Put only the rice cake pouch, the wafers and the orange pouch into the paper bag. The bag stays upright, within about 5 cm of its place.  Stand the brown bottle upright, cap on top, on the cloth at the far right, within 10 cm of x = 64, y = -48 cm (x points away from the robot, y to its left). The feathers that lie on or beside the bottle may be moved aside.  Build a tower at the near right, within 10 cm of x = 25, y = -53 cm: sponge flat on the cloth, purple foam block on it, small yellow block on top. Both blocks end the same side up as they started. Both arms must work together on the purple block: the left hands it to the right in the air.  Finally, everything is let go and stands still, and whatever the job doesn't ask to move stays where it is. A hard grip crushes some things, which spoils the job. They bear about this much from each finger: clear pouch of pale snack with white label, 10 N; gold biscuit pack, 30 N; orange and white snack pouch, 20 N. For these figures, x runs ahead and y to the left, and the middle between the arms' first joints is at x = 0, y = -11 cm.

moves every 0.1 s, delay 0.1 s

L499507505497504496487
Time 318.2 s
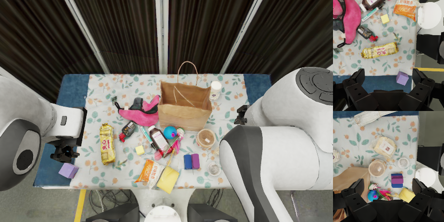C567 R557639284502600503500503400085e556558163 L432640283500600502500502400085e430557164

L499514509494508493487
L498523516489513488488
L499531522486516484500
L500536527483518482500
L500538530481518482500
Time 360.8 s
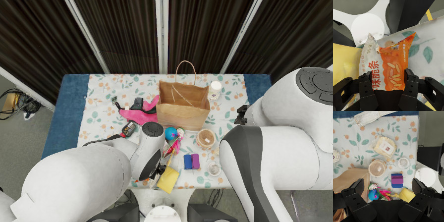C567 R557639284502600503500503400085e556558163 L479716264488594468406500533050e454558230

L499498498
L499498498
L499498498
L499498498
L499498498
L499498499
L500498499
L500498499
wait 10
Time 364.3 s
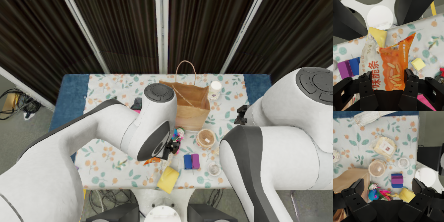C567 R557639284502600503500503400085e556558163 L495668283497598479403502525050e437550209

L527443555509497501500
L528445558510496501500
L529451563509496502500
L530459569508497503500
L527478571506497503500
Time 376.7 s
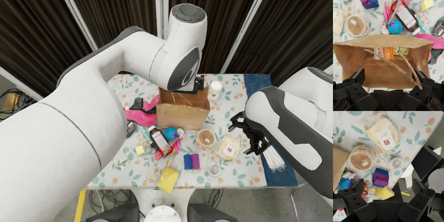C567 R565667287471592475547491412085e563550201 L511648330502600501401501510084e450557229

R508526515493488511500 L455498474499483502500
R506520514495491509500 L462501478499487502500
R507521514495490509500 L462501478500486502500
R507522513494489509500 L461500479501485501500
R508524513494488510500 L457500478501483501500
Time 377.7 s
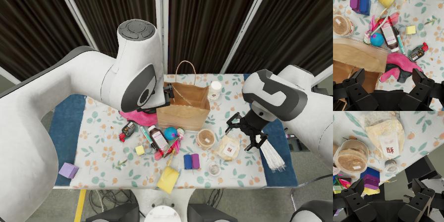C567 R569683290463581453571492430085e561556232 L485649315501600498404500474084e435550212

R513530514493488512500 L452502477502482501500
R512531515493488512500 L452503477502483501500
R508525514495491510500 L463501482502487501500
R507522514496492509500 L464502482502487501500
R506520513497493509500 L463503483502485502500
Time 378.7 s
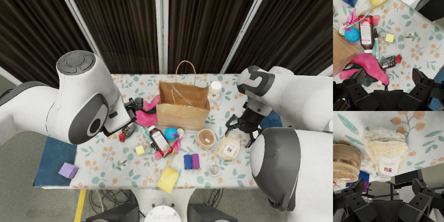C567 R574696293462568437585498447085e562570254 L459653300501600498417500443084e424549194

R502502507500500503500 L481499495502492502500
R502501506500500503500 L483498497502493502500
R502502506500500503500 L484498498502494502500
R501503505 L485498499502494502500
R500503504 L485498499502495502500
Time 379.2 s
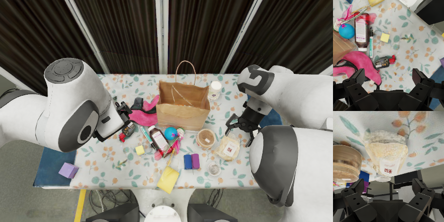C567 R575696295461567437585499447085e562571256 L454655297501600498422500438084e423550190

R499503503 L485498499502495502500
R499501501 L487497500502495502500
L490496501502496502500
L492495502502497502500
L493495503502498502500
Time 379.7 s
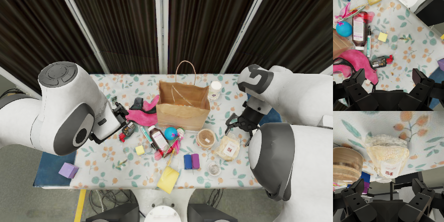C567 R575697295461566436585500447085e563573257 L452655296502600498423500436084e422550189

L493496503502498502500
L493496503502498502500
L495496503501498502500
L497497502
L499498501
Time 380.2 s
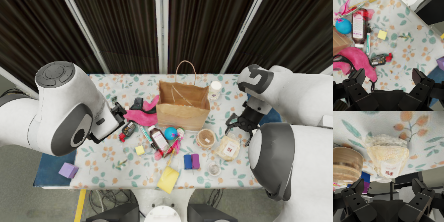C567 R575697295461566436585500447085e563573257 L450654297500600500424500435084e422550188

hold
hold
hold
hold
hold
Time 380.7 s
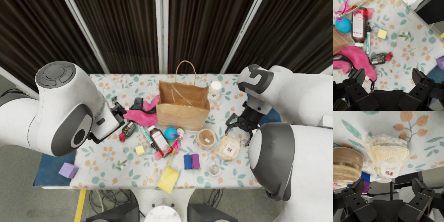C567 R575697295461567436585500447085e563573257 L451654297500600500424500435084e422550188

hold
hold
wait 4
R497511494
R495521490500499500500
R493530487
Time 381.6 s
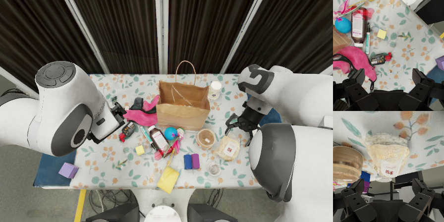C567 R574698293460566436585500447085e562572257 L450654297500600500424499435084e422550188

R492534488
R492533491
R494531494
R495528497
R497526499
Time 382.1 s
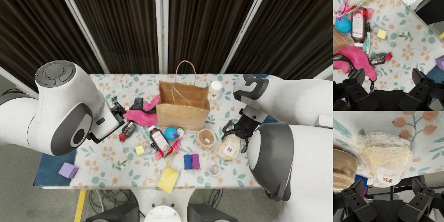C567 R572705289460566436585500447085e562573258 L450654297500600500424500435084e422550188

R497524500
R497522501
R497522501
R498522501
R498521501
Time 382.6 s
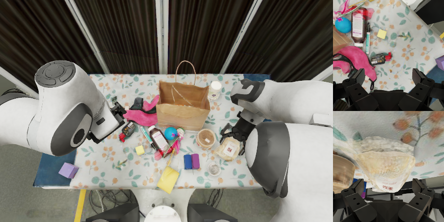C567 R571709287460566436585500447085e562574259 L450654297500600500424500435084e422550188

R499519502
R499516503
R499514504
R500513504
R500513504
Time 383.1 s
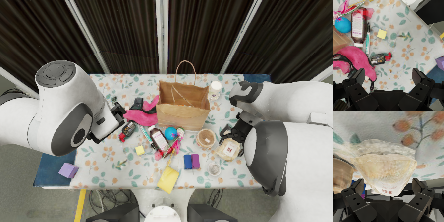C567 R570710286460566436585500447085e562575259 L450654297500600499424499435084e422550188

R500513504
R500512504
R500510503
R501506503500499500493
R501503504500499500493
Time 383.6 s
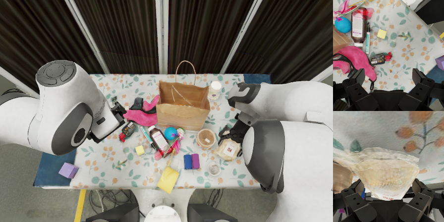C567 R570713287461566436586500448081e562576260 L450654297499600499424499435084e423550188

R501501504501500500493
R501501502
R500501502
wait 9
R501484500
R501467500
R497448495503499498500
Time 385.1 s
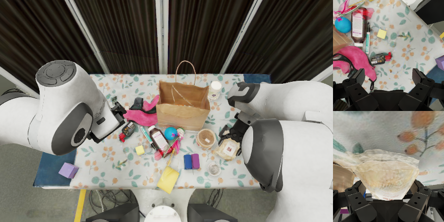C567 R570713288461567437586501448077e562574259 L450654297499600499424499435084e423550188

R493429488505498497500
R487414476509496495500
R488427471506497495500
R483425462509496494500
R478427463510496493500
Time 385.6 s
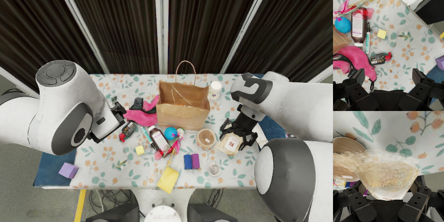C567 R566691289465575444588505452077e560561241 L450654297499600499424499435084e423550188

R474425467512496491500
R467424478515495490500
R463425486518495489500
R461429495520494489500
R461434500521493488500
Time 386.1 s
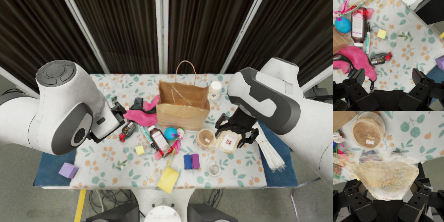C567 R554668290473586457591508459077e559551217 L450654297499600499424499435084e423550188

R462439505520494488500
R463443509520494488500
R465447513519495488500
R466448517519495488500
R468450523520495487500
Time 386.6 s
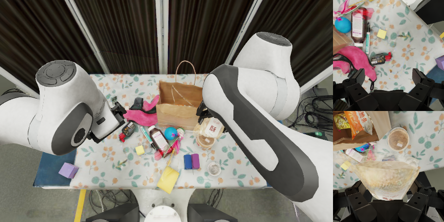C567 R536647299484597480595510470077e559549199 L450654297499600499424499435084e423550188

R469451527521495487500
R474460527519496488500
R478467526517498489500
R485475523514499491500
R490488527512499491500
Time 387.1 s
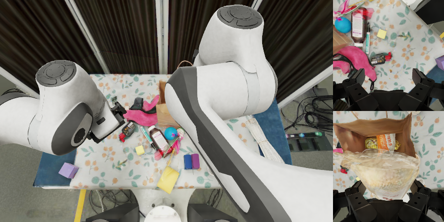C567 R520632313494600506598507481077e557549197 L450654297499600499424499435084e423550188

R494499531511500491500
R496507532509500491500
R498510528507501492500
R500510523506501493500
R503508518505502494500
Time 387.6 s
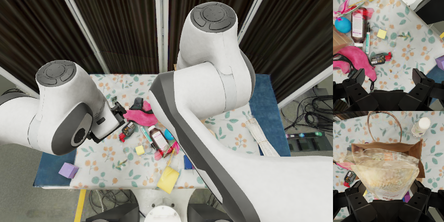C567 R516636325498599517599505485077e554549202 L450654297499600499424499435084e423550188

R505505514505502494500
R506503510504502494500
R506501507504502495500
R506500506504502495500
R506500505504502495500
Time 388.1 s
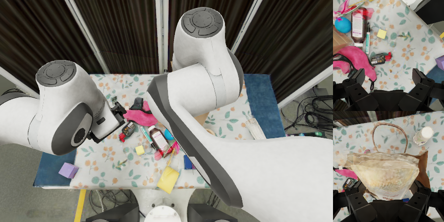C567 R515638329499598520599504486077e553549206 L450654297499600499424499435084e423550188

R506500505503503495500
R506501505503503495500
R507499503502503495500
R508498501502503495500
R508496499502503496500
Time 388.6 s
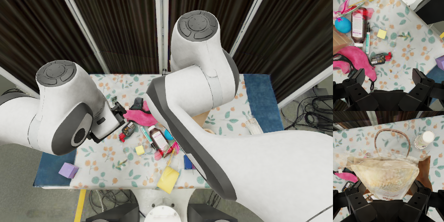C567 R514640332500597522599503487077e552549208 L450654297499600499424499435084e423550188

R508495498502503496500
R509495497502503496500
R509495496501503496500
R507496496501503497500
R506496495500502498500
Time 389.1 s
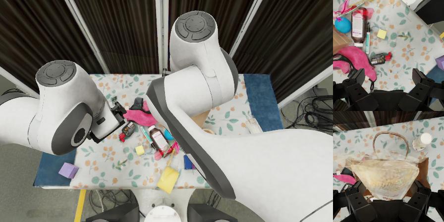C567 R515640333502597524599501485077e552550208 L450654297500600499424499435084e423550188

R504496494
R504496494
R503496494
R502497495
R502499497
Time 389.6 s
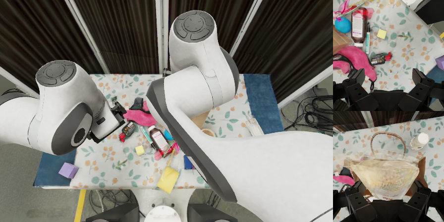C567 R516638332504597524599500484077e553549208 L450654297500600499424499435084e423550188

R501501498
R501502499
R501503499
R500503499
hold
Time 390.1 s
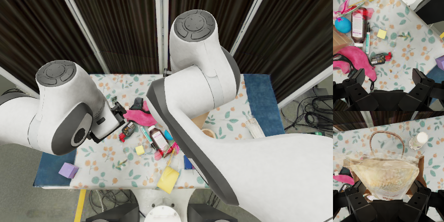C567 R516639331504597523599500484077e553549207 L450654297500600499424499435084e423550188

hold
hold
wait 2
R500513502
R500527502
R500541502
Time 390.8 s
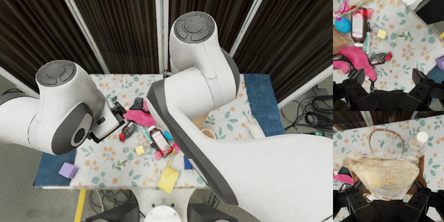C567 R517640331504597523599500484077e553549208 L450654297500600499424499435084e423550188

R499550503
R498554505
R497555507
R497554508498500500500
R497553508496500501500
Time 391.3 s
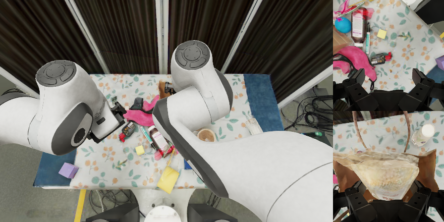C567 R517659329504597523599500485077e551550213 L450654297500600499424499435084e423550188

R497539508497500501500
R497536508493501501500
R497532507491501502500
R496530507489500503500
R495525508490500503500
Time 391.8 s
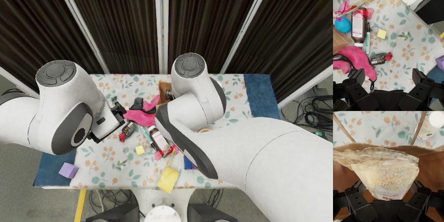C567 R518671329504599516599499483077e549552221 L450654297500600499424499435084e423550188

R494523508490499503500
R494521508490499503500
R494519508491498503500
R494517508491498503500
R494517508492498503500
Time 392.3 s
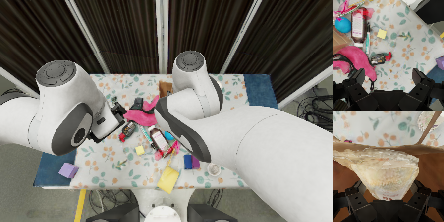C567 R518676329503600509599499483077e548554227 L450654297500600499424499435084e423550188

R493516508492499503500
R493516508492499503500
R493514507493498503500
R494512508495498503500
R494509507496498503500
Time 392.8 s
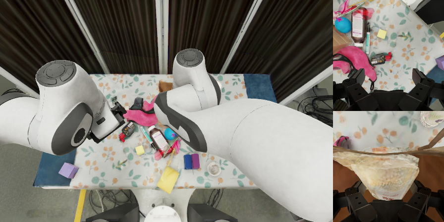C567 R518679329502600503599498483077e548555230 L450654297500600499424499435084e423550188

R494507507496498503500
R494506507497498503500
R494505507497498503500
R494506506497499503500
R495506506497499502500
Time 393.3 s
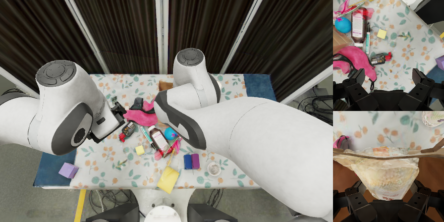C567 R517679329501600502599500484077e547556232 L450654297500600499424499435084e423550188

R497505505
R498503503
hold
hold
R500497499
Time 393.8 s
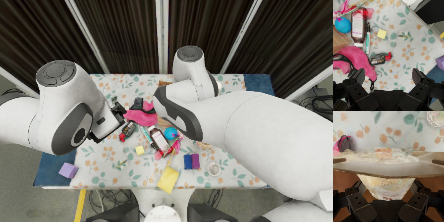C567 R516681331500600500599500485077e547557234 L450654297500600499424499435084e423550188

R500497499
R501497499
R501497499
R501498499
R501498499
R501498499
R501498499
R501498499
R501498499
R501498498
R501499498
R501500498
R501501497
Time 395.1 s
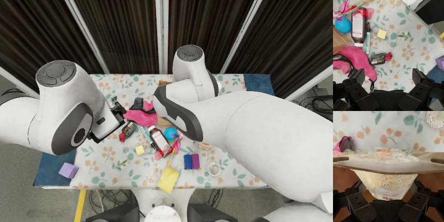C567 R516680331500600500599500485077e547557234 L450654297500600499424499435084e423550188

R501501497500500500507
R501501497500500500507
R501501498500500500507
hold
hold
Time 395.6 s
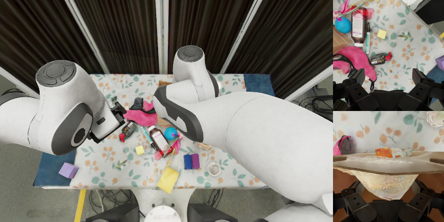C567 R516681331500600500599500484085e547557234 L450654297500600499424499435084e423550188

hold
hold
hold
hold
hold
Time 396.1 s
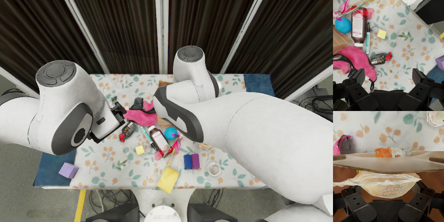C567 R516681331500600500599500484085e547556233 L450654297500600499424499435084e423550188

R499486501
R500471502
R500456502501500499500
R500445502501500499500
R499436502505500499500
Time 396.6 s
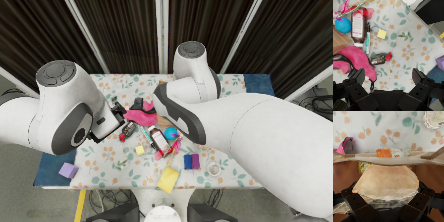C567 R517672331500600502599500484085e548555228 L450654297500600499424499435084e423550188

R498433503508500498500
R497437501509500497500
R498443500509500496500
R500463499506501496500
R502482499503502496500
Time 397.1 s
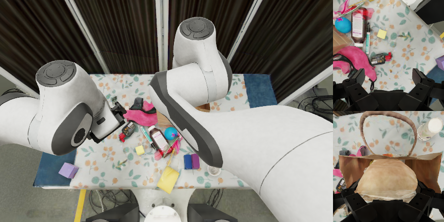C567 R515647332499599514599503486085e551551216 L450654297500600499424499435084e423550188

R503497500501502496500
R503504500500502496500
R502505501499502496500
R502504501500502496500
R500503502500502497500
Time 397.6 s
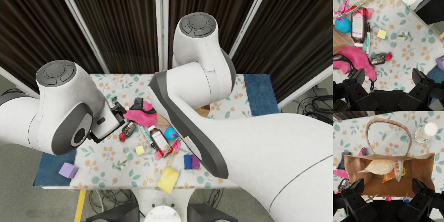C567 R516647332501599514599501485085e551550214 L450654297500600499424499435084e423550188

R499503502
R499502502
R499502502
R500502503
R499501503
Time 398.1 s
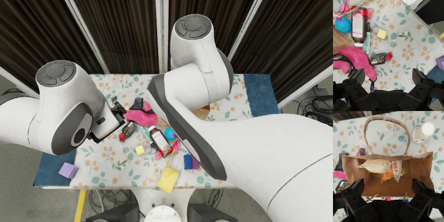C567 R516648331503599514599500484085e551550214 L450654297500600499424499435084e423550188

R499500503
R499499503
R499498503
R500498502
hold
